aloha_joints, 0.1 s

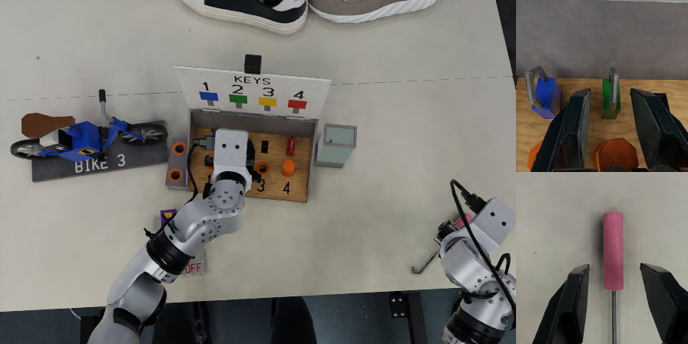R joints -7 -51 -36 7 112 72 -77, 229 -389 43, 36 -35 -86, -71 -71 -1, 39. L joints -51 8 -35 14 -60 39 52, 400 -20 60, 83 -12 -54, -13 -99 2, 29. Camera 133 -46 835, 27 -1 -96, -3 -100 0
[-0.897, 0.133, -0.608, 0.248, -1.039, 0.683, 0.910, 0.36, -0.118, -0.888, -0.628, 0.123, 1.951, 1.263, -1.347, 0.48]

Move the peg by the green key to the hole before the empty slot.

[-0.890, 0.136, -0.605, 0.216, -1.042, 0.685, 0.927, 0.37, -0.118, -0.888, -0.628, 0.123, 1.951, 1.263, -1.347, 0.49]
